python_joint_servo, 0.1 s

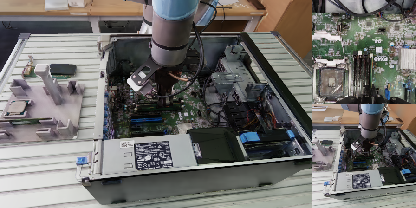R joints 65 -90 136 -136 -90 65, 397 -37 57, 0 0 -100, 100 1 0, 2. Camera 741 -125 493, -62 13 -78, 12 99 7
arm.servo_j([1.135, -1.563, 2.365, -2.370, -1.566, 1.139])
arm.gripper.move(0.002)

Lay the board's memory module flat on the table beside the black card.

arm.servo_j([1.135, -1.578, 2.356, -2.350, -1.566, 1.140])
arm.gripper.move(0.000)
